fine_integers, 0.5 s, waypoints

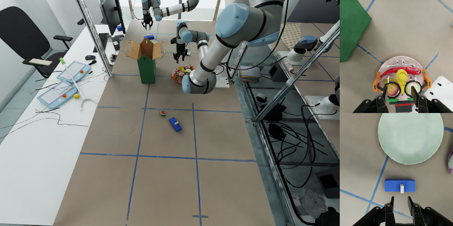R 690 -686 112, 2 -5 -100, 93 36 0, 37. L 319 -24 164, -3 6 -100, -81 -59 -1, 60. Camera 388 1115 996, 1 -56 -83, -100 -3 1
68961,-68595,11184,17521,25609,-456,3725,31946,-2405,16391,-27618,14122,853,5987

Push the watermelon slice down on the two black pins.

68946,-68614,11173,17515,25611,-468,3656,34766,8875,26091,-23828,19311,364,7446
